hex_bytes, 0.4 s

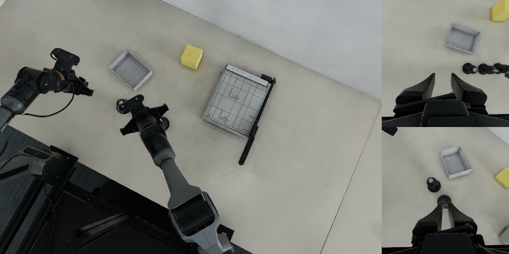R -165 1000 243, -28 83 48, 86 0 50, 11. L -362 956 335, 15 94 30, 90 -1 -44, 34. Camera 1101, 0 98 19, 100 0 0

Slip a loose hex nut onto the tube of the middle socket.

8357EA851800800800FFF800800800800800800A86
